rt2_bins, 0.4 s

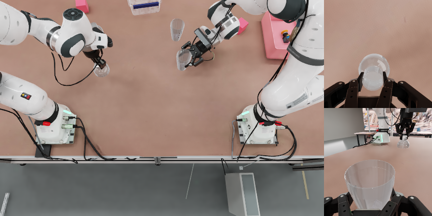R 318 -140 68, -48 81 -34, 86 51 0, 74. L 268 310 110, 1 1 -100, -65 -76 -2, 44. Camera -296 -15 1035, 33 -1 -94, 0 -100 1

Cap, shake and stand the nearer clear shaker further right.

0 128 128 129 128 128 129 159 133 97 147 129 129 122 246
